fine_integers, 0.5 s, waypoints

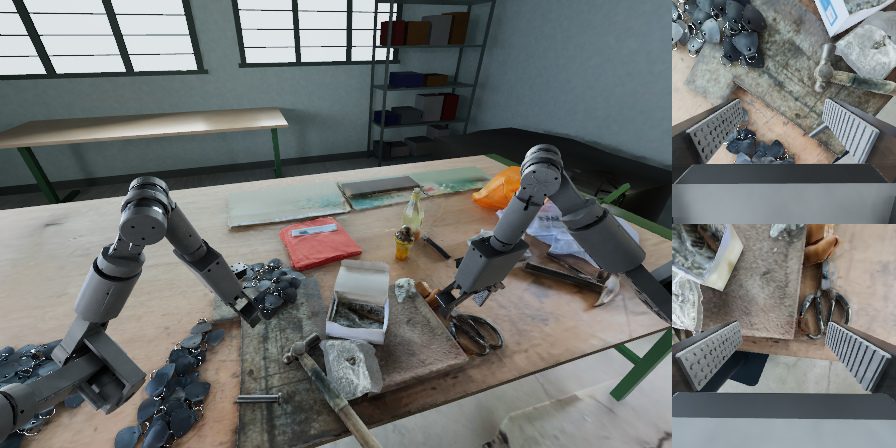R 482 -266 154, 16 7 -98, 38 -93 0, 81. L 478 197 154, 20 -17 -96, -64 -77 0, 81. Base. Head 0 32. Camera 53 0 639, 85 0 -53, -1 -100 -1
48221,-26561,15387,-30359,-5909,-2713,8060,47803,19724,15355,28424,-10338,3865,8060,0,0,0,-1,5559

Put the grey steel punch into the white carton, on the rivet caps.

48229,-26549,15387,-30355,-5921,-2721,8060,47807,19732,15373,28423,-10331,3849,8060,2459,-121,0,0,5559
